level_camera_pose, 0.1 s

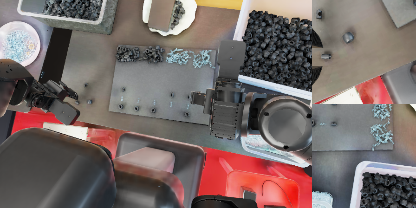R 61 670 80, 2 98 20, 99 0 -13, 94. L -430 805 98, -1 100 0, -59 -1 -81, 26. Camera 850, -16 98 10, 99 16 0
R515667270502598520599500487094 L392701274499600500441499419026

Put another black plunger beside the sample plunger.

R515667270502598520599501487094 L393703274499600500441500419026
